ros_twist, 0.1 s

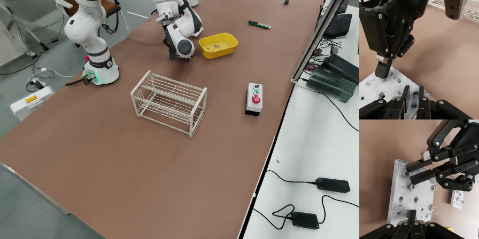R 339 -144 56, -33 69 -64, -28 58 77, 0. L 268 -163 53, 59 -47 -65, -63 -78 0, 18. Camera 861 -1133 869, -30 51 -81, 87 50 -1

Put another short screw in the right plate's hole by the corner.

right_twist: {linear: {x: 0.000, y: 0.000, z: 0.000}, angular: {x: 0.00, y: 0.00, z: 0.00}}
right_gripper: {position: 0.000}
left_twist: {linear: {x: 0.001, y: 0.008, z: 0.011}, angular: {x: 0.00, y: 0.00, z: 0.00}}
left_gripper: {position: 0.023}
